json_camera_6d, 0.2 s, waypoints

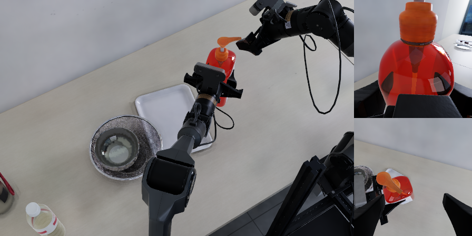R 193 -218 1072, -53 -2 85, 64 -66 39, 99. L 121 -135 1197, 32 -70 63, 94 28 -17, 68. Camera 1194, -1 -51 -86
{"right": {"position": [0.193, -0.218, 1.072], "rotation": [-0.550, -0.751, -0.366, 0.642, -0.660, 0.389], "gripper": 0.099}, "left": {"position": [0.121, -0.135, 1.197], "rotation": [0.058, -0.654, -0.755, 0.945, 0.281, -0.171], "gripper": 0.068}}

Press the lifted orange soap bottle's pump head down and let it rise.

{"right": {"position": [0.191, -0.235, 1.050], "rotation": [-0.493, -0.745, -0.450, 0.650, -0.659, 0.379], "gripper": 0.100}, "left": {"position": [0.079, -0.103, 1.220], "rotation": [0.094, -0.722, -0.686, 0.941, 0.290, -0.176], "gripper": 0.054}}
